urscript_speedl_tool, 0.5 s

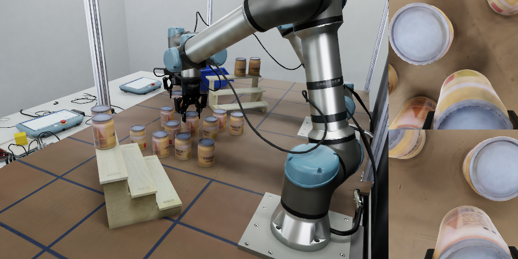R -79 467 1413, 1 100 0, -97 1 25, 64. L -12 464 1131, 0 100 -1, 86 0 52, 64. Camera 593, 0 41 91, 100 0 0

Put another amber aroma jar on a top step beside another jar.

speedl(in_tool([-0.139, -0.064, -0.099, 0.00, 0.00, 0.58]), a=5) # right
rq_move(185) # right
speedl(in_tool([-0.048, -0.066, -0.098, 0.00, 0.01, 0.05]), a=5) # left
rq_move(186) # left
